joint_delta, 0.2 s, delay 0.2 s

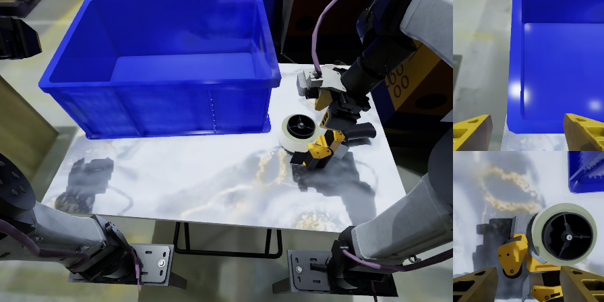R joints -3 94 83 -80 -19 -95, 290 -194 174, 1 32 -95, 100 3 2, 46. L joints 40 82 88 -55 27 25, 327 412 305, 74 4 -67, 8 -100 4, 55. Camera -61 -1 562, 54 3 -84, 4 -100 -1

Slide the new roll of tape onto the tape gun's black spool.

R498492505477501489501 L500500500500500500501
